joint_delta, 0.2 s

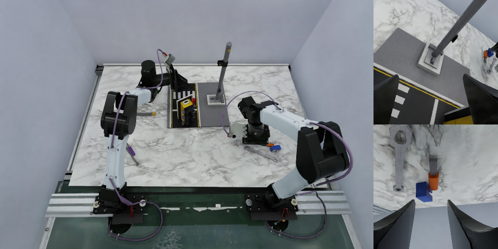R joints 17 94 58 -58 18 -65, 254 -311 57, 2 -31 -95, 99 -12 6, 41. L joints -13 136 93 39 63 -26, 521 27 131, 26 -97 -4, -84 -24 49, 85. Camera -108 40 840, 49 -1 -87, -1 -100 0

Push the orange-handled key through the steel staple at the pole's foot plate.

R480529479544502483497 L500500500500500500501
